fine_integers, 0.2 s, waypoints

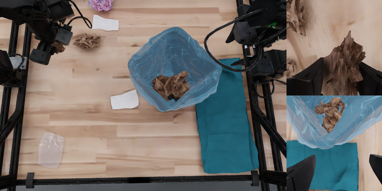R -17 -263 276, -4 43 -90, 100 9 0, 64. L 79 274 124, -1 0 -100, -96 28 1, 31. Camera -286 -10 875, 24 -1 -97, -2 -100 1
-1704,-26310,27636,-18735,-20595,-4240,6410,7936,27372,12413,18831,-25050,-45,3066

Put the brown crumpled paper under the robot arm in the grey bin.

-1702,-26311,27636,-18751,-20568,-4253,6400,6285,21680,16195,17990,-25088,1224,0
